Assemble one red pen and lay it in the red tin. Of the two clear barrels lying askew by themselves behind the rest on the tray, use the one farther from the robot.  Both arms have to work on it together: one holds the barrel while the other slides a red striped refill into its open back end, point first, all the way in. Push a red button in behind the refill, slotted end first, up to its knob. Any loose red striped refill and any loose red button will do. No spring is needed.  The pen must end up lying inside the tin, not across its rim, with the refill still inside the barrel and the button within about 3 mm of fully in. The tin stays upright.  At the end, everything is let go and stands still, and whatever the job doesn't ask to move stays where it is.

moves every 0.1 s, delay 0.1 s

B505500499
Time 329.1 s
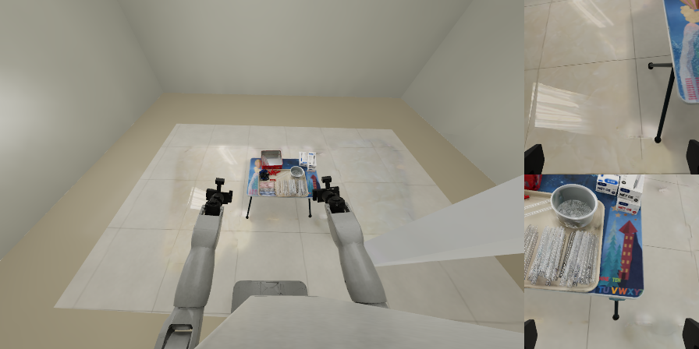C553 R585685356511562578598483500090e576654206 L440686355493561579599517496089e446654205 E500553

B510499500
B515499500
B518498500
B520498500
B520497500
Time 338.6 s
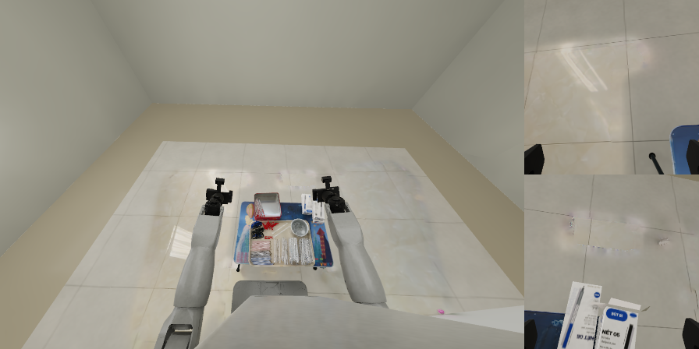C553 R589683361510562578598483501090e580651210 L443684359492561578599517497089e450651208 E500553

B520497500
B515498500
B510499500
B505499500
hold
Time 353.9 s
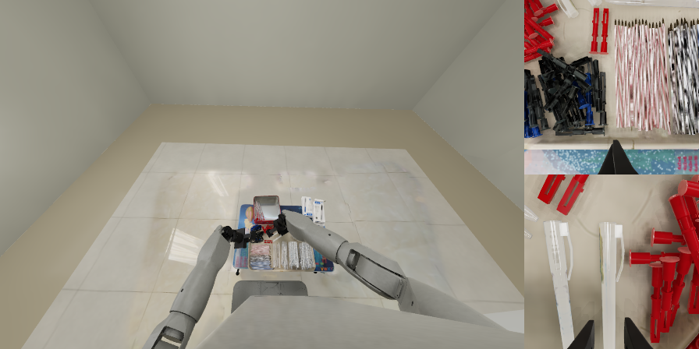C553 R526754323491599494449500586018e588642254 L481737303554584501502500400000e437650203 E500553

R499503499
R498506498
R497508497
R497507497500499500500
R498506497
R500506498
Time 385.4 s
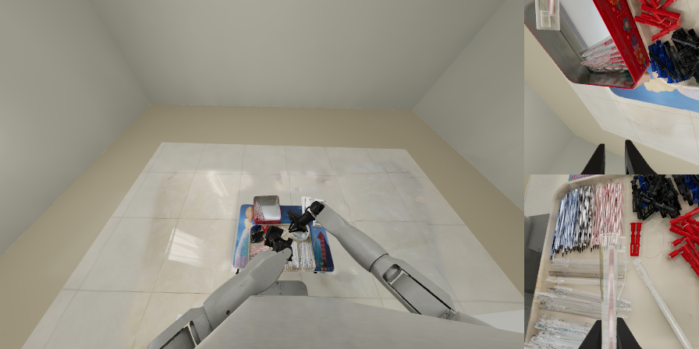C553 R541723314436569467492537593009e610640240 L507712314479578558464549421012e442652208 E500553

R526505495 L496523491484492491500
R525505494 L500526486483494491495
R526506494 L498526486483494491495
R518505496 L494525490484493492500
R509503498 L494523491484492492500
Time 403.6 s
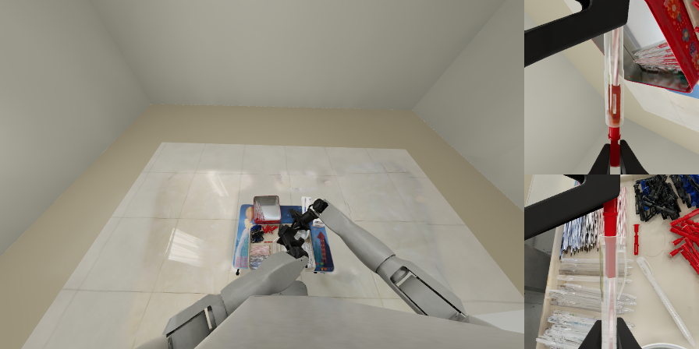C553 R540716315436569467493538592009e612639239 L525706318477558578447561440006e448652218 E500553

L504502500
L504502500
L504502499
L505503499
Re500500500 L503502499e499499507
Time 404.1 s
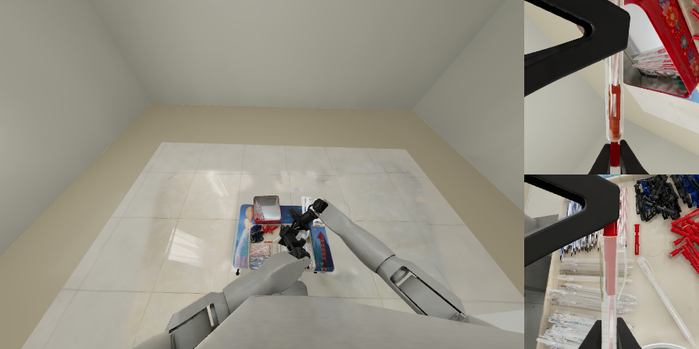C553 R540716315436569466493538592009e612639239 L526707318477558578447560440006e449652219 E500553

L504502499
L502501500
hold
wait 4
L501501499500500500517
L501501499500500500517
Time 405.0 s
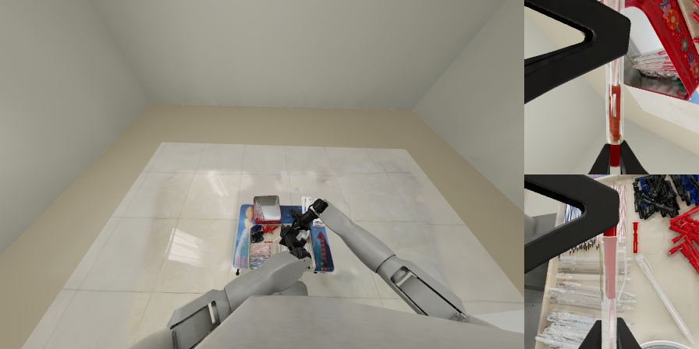C553 R540717315436570467493538592009e613639239 L527707318477557579448561440010e449652221 E500553

L500500499500500500512
R501502500
R502502500
R502501501
R502501501e500500500 Le496499507
R502501501 L499491491
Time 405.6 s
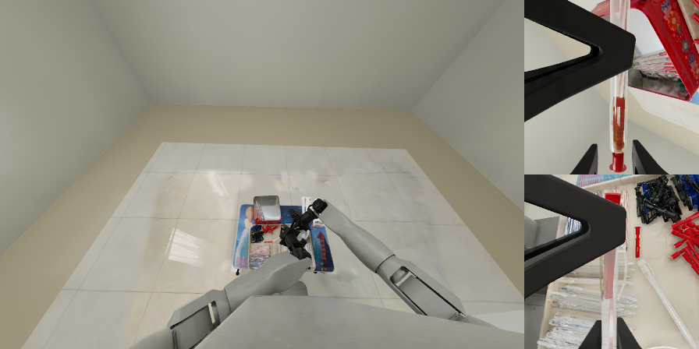C553 R539716314436569466493538592009e612639239 L528708317477557579447561440021e448652221 E500553

Re500500500 L499490493e489498507
L497485489
L484488484
L471486483
Re500500500 L476496487e472496496
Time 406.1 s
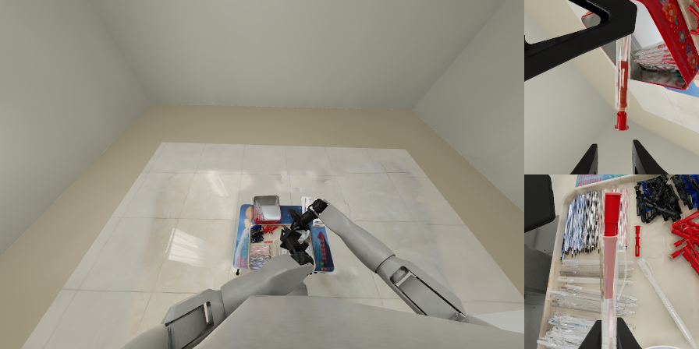C553 R539716314436569466493538592009e612639239 L525699312478557580448562441021e442651221 E500553

L478500489
L474498491500500501509
L467493491500500499509
L460496489500500500505
L468502489e475493484
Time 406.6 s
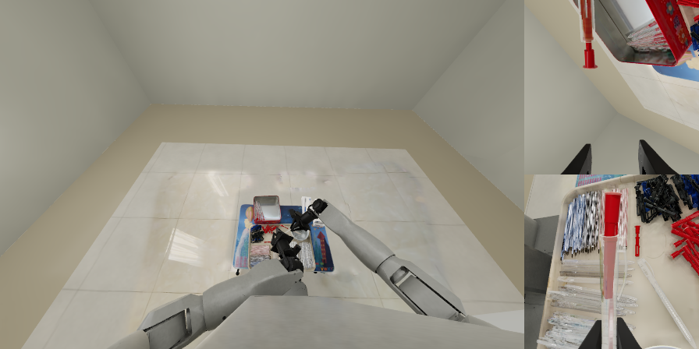C553 R539716314436569466493538592009e612639239 L512697308478557579448562441029e428648218 E500553

R497500505503503498492 L469502489499499501506e476493484
R495501511505506495492 L469500486499499500506
R494500513506508494492 L466497485
R496500507504505496492 L470501489
R495501506504505496492 L469501490499500501506
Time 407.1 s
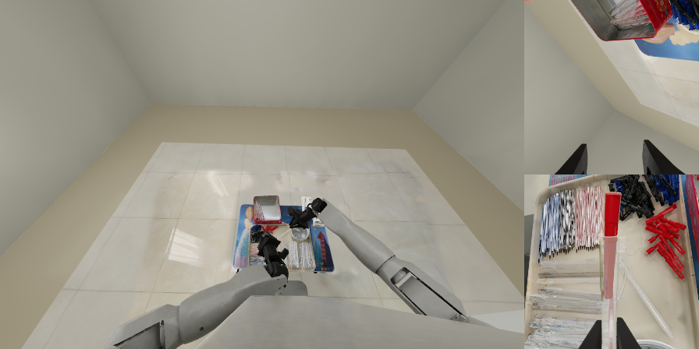C553 R538716320439575477503531595009e612639238 L497697303477557579447561441034e415644211 E500553

R494502510505507495492 L466497490500500500506
R492501512506508495492 L462494488e474485470
R493500507504505497492 L468500490e487491465
R492500510505507495492 L484505489e500498467
R491502518508511491492 L499508485497500500500
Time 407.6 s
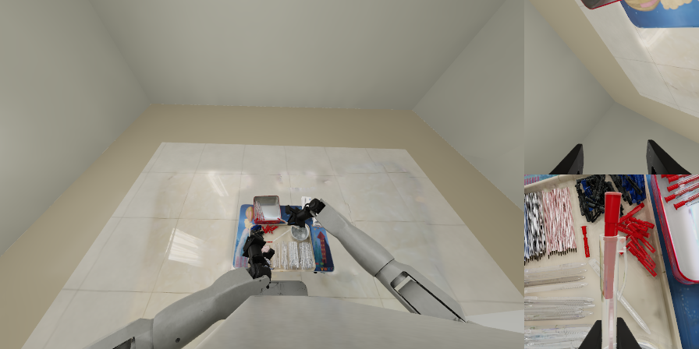C553 R536717325444583491516521596009e610641236 L482695301476555580447562441039e407639204 E500553

R486502522509513490492 L505504491
R480502522508513491492 L503500499e513504479
R476506524505513491492 L500498502e516505474
R474508526504513491492 L502501496
R479505519502509495492 L506507488497501499500
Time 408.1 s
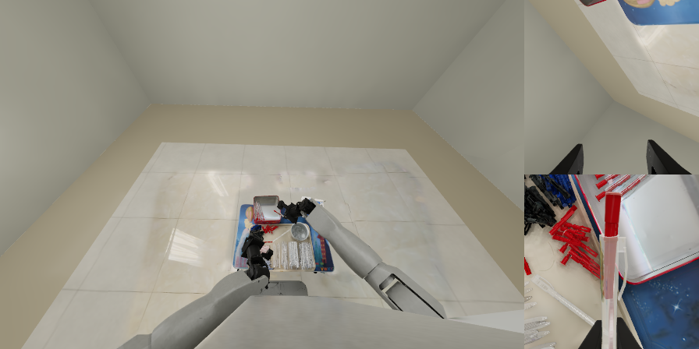C553 R530720337462591514541503591009e600644237 L484696299477556579448561441039e410640196 E500553

R479505520500507496492
R479510523498509495492 L494496508
R481512528499510494492 L497497506
R480504519500506498492
R481503513499504498492 L502500498
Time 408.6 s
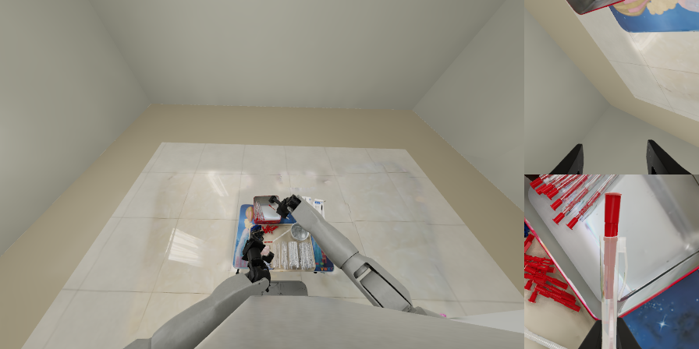C553 R521725347471594518553500585009e585647243 L484696299476557579448561440039e411640194 E500553

R486505512498505498492
R490507513498505497492e471500509
R490504512499504498492e473500507
R491504508499503499492
R487503504498502499492
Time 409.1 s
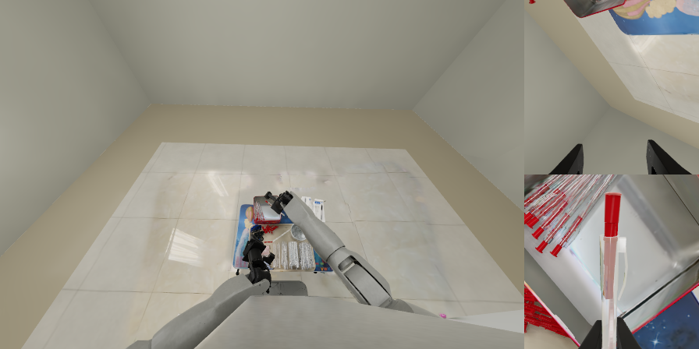C553 R517727353476595518558499581009e574646248 L484696299477558578448561440039e411640194 E500553

R492503504
R495501507499502499492
R495501507500503499492e484499504
R495502506e482499503
R493502502
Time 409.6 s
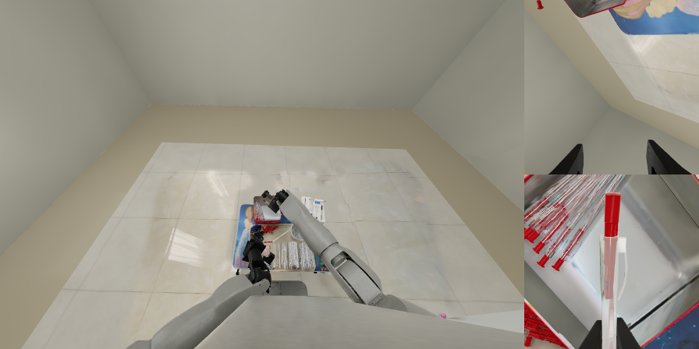C553 R515727356479596518561499579009e569646250 L484696299477557578448561440039e411640194 E500553

R494502499
R498502498
R500501499
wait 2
R499513508498502498492
R498525517498503497492
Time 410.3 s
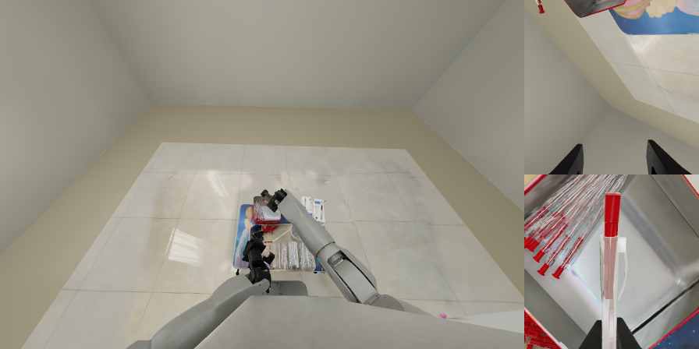C553 R514731356479596517562499579009e564644253 L484696299477557579448561440039e411640194 E500553

R494524518498503498492
R490517517498501499492
R492521513498501498492
R496525507498501497492
R497524501497500497492
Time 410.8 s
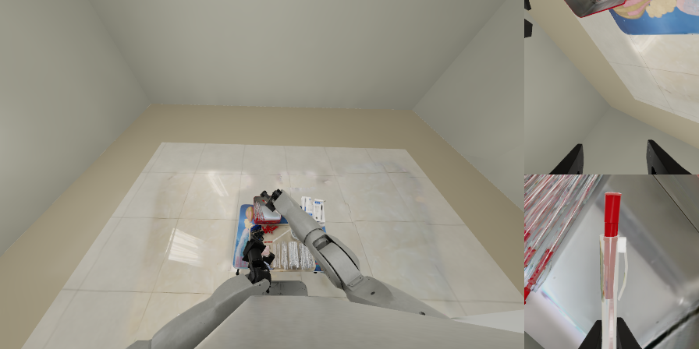C553 R513744362485598514564499577009e552638264 L484696299477557579448561440039e411640194 E500553

R496514500
R497511501498500499492
R497510505499501499492
R499509505
R495505506500500499492
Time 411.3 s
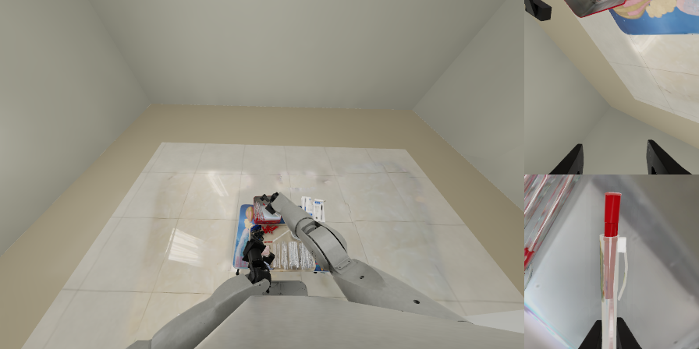C553 R514754360488599510564500576009e543629274 L484696299477557579448561440039e411641194 E500553

R493502505e490495512
R495506504 L500502500
R501510498 L499503500
R501510498 L499503500
R502509499
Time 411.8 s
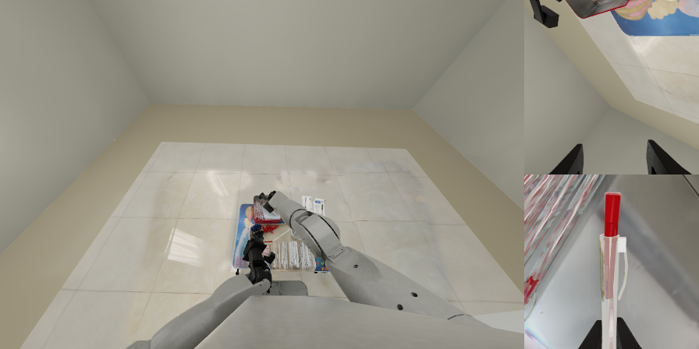C553 R515754362487599511565500576009e542626280 L489697299478557579448561441039e414643195 E500553

R501509500
R501507500
R501504500e503508498
R501502500e503506498
R502503499
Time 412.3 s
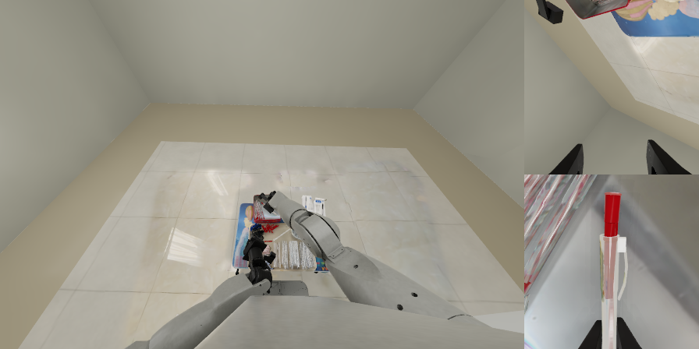C553 R512751361488599511565499576009e538622278 L485691298478557579448561441039e410639194 E500553

hold
hold
hold
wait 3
R500503500
R500503500499500500516
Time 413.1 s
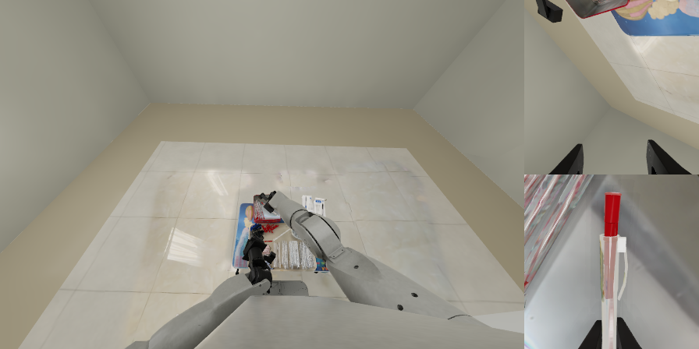C553 R512751361488599511565500576009e539623278 L485690298478557579448561441039e410639194 E500553

R500502500500500500516
R500502500500500500513
R501504498e495493505
R504504496e492488509
R500500500500500500500 B500500500
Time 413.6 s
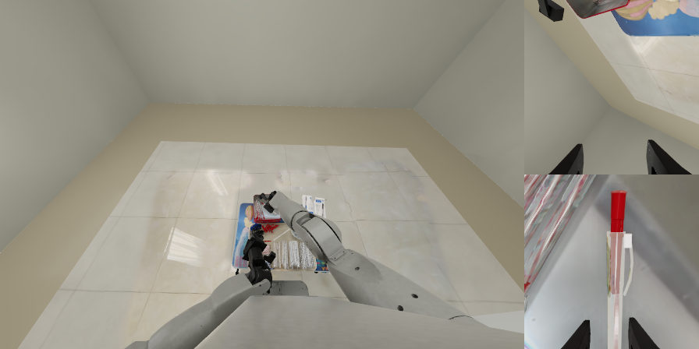C553 R512751361487599511565500576024e539623278 L485689298478557579448561441039e410639194 E500553

R500500500
R498500500
R498499501
R498499502
R498499502e504506495
R499494500
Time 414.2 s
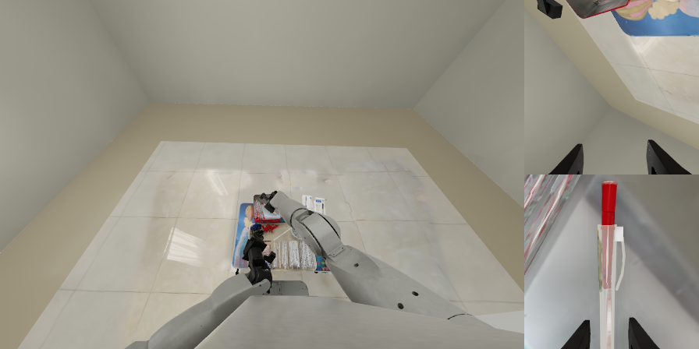C553 R513751361487599510565500576024e540624277 L485689298478557579448561441039e410639194 E500553

R499489499e530538466
R503477497e541543458
R509467496e544538461
R507457497e543530466
R503448500e539523473
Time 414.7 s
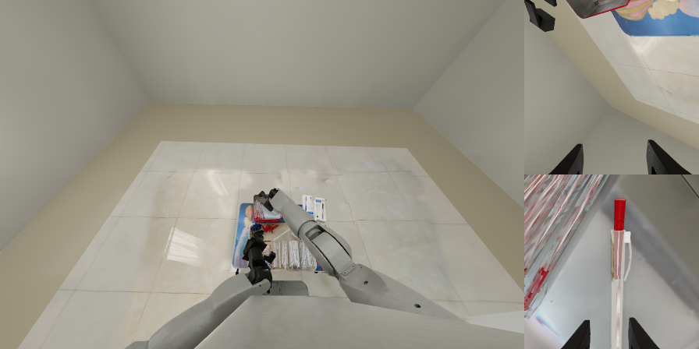C553 R512741359487599509565502576024e550635266 L485689298478557579448561441039e410639194 E500553

R502445501e535516480
R501446503
R501469502
R499489498e484507486
R484501487
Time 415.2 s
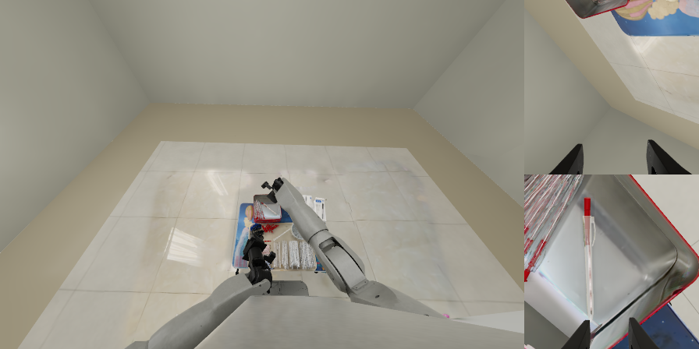C553 R517720364489599513566498575024e557640258 L485689298478557579448561441039e410639194 E500553

R487503491
R498499500
R499497502
R501497503
hold
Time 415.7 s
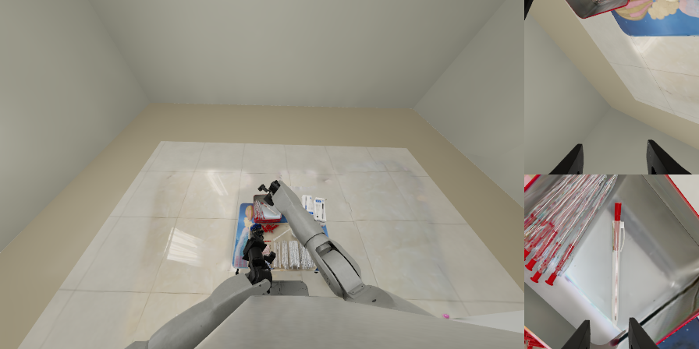C553 R512722360487599510565501576024e555641256 L485689298478557579448561441039e410639194 E500553

hold
hold
hold
hold
hold
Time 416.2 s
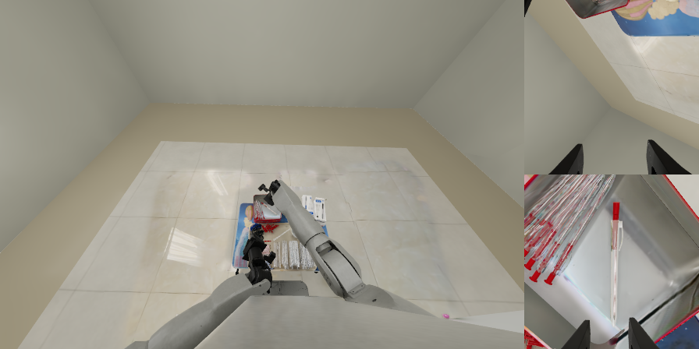C553 R512722360487599510565501576024e555641256 L485689298478557579448561441039e410639194 E500553

hold
hold
hold
hold
hold
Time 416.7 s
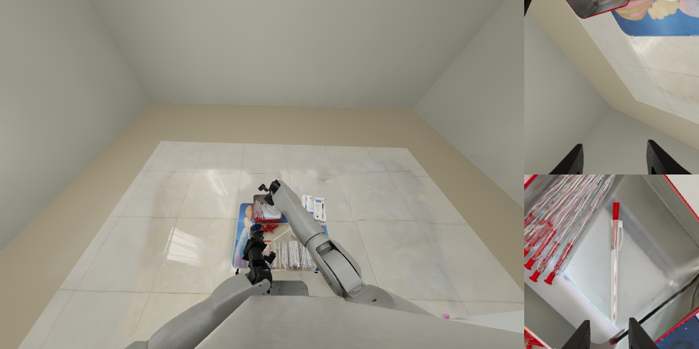C553 R512722360487599510565501576024e555641256 L485689298478557579448561441039e410639194 E500553

hold
hold
hold
hold
hold
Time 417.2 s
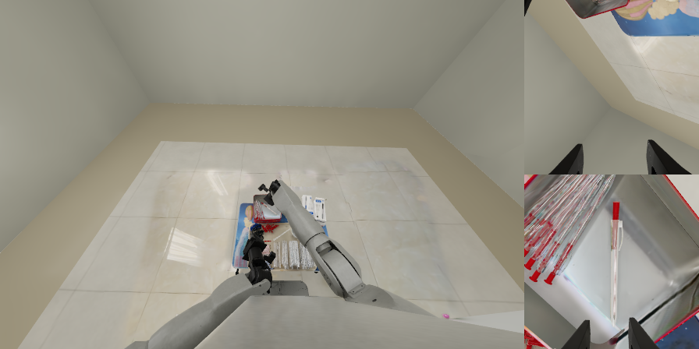C553 R512722360487599510565501576024e555641256 L485689298478557579448561441039e410639194 E500553

done
